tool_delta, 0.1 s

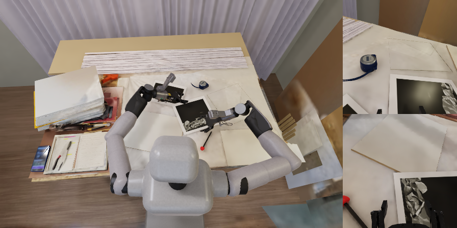R 176 1012 532, -78 63 -3, -18 -18 97, 69. L 79 1013 736, 86 47 18, 30 -20 -93, 70. Camera 1083, 0 86 52, 100 1 0

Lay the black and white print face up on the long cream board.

R500500500500500500501 L511495515502497502500
